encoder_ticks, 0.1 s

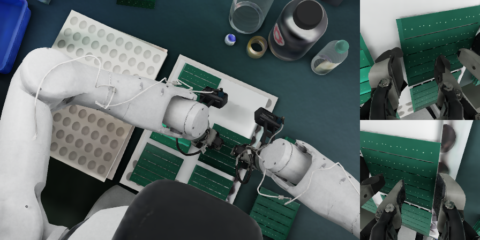R joints 4 -51 -36 -102 54 30 19, 333 -92 33, 1 37 -93, -1 -93 -37, 37. L joints 6 -68 24 -92 -56 35 -16, 333 -9 34, -1 -37 -93, -2 -93 37, 39. Camera 181 18 1255, 14 6 -99, 41 -91 0
2094,1473,1637,887,2666,2388,2261,37,2116,1274,2327,1001,1411,2447,1861,39

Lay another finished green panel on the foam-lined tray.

2100,1488,1631,879,2659,2382,2267,37,2112,1288,2330,991,1415,2441,1858,37
